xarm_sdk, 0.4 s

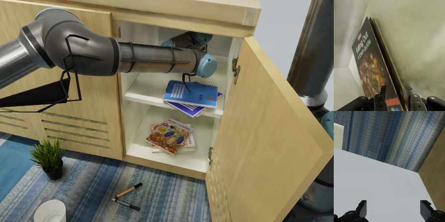R 364 -852 870, 47 -2 -88, 2 100 -1, 88. L 697 -192 478, 67 19 -72, -69 -19 -70, 33. Camera -326 -4 1006, 77 -13 -63, -11 -99 6
right.set_servo_cartesian([364.0, -851.9, 869.9, -179.1, 28.0, 179.0])
right.set_gripper_position(850)
left.set_servo_cartesian([697.2, -192.2, 477.7, -135.9, 0.4, -74.2])
left.set_gripper_position(318)

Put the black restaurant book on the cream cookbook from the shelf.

left.set_servo_cartesian([706.0, -185.0, 477.8, -135.9, 0.4, -74.2])
left.set_gripper_position(313)
